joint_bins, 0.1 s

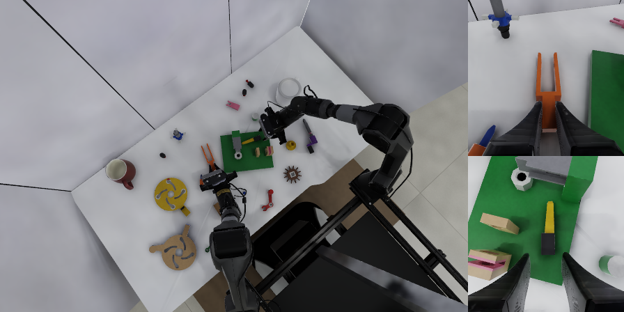R joints 14 117 -68 45 38 -95, 383 -127 63, 15 49 -86, 96 -29 0, 32. L joints -33 128 -45 -18 -50 5, 411 105 17, 82 -25 -51, -28 -96 1, 14. Camera 240 140 1022, 15 -12 -98, -63 -78 0

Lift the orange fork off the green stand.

128 128 128 128 128 128 83 128 128 129 129 127 128 67
